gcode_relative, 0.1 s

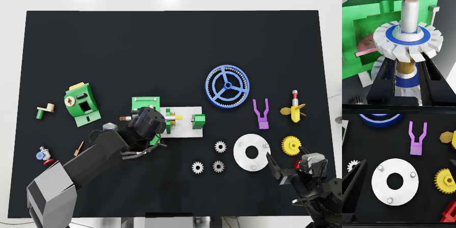R 303 -324 195, 78 14 -61, 16 -99 -2, 93. L 409 91 143, 50 0 -87, 87 1 50, 22. Camera 325 3 853, 14 0 -99, 0 -100 0

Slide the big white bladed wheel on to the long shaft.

T1 G91 G1 X0.1 Y0.6 Z-0.7 A-0.1 B0.1 C0.2 S93.6
T2 G91 G1 X0.0 Y0.0 Z0.0 A0.0 B0.0 C0.0 S0.0
